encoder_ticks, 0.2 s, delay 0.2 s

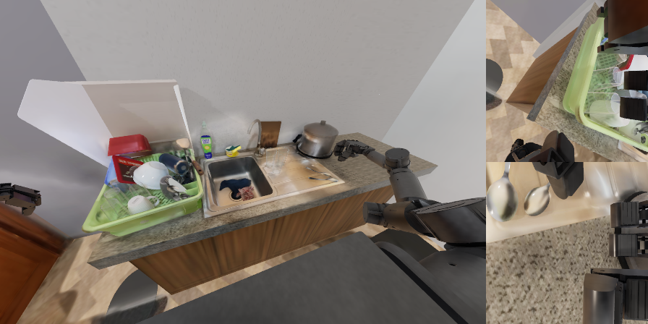R joints -66 52 -59 64 76 -32 128, 547 -819 121, 23 27 -94, -70 71 3, 39, tips -59 -67 136, -68 -113 134, -44 -130 133, -6 -90 64. L joints -138 -5 -49 63 -1 82 94, 437 532 253, 3 -27 -96, 83 -53 18, 68, tips -58 74 135, -70 147 128, -49 176 130, -11 105 32. Torso joints 64. Base. Head -18 36. Camera 51 -15 600, 77 -25 -58, -31 -95 0
1292,2645,1377,2772,2908,1687,3509,39,-59,-67,136,-68,-113,134,-44,-130,133,-6,-90,64,475,1988,1489,2761,2041,2977,3121,68,-58,74,135,-70,147,128,-49,176,130,-11,105,32,64,0,0,2048,1844,2456

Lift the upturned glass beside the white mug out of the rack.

1292,2645,1377,2772,2908,1687,3509,41,-59,-67,136,-68,-113,134,-44,-130,133,-6,-90,64,475,1988,1489,2761,2041,2977,3121,68,-58,74,135,-70,146,128,-49,176,130,-11,105,32,64,6,-19,2034,1844,2456
